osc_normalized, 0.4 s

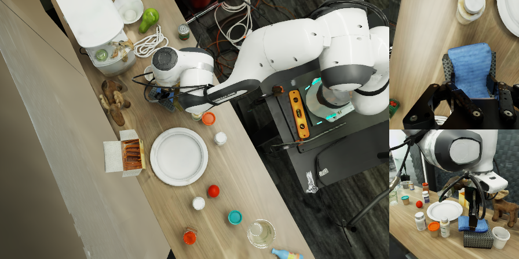R 569 -190 89, 1 1 -100, 86 51 1, 53. Camera 592 142 1321, -4 -14 -99, -95 32 0

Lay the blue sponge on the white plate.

[0.071, 0.301, 0.202, 0.000, 0.000, 0.368, 0.68]
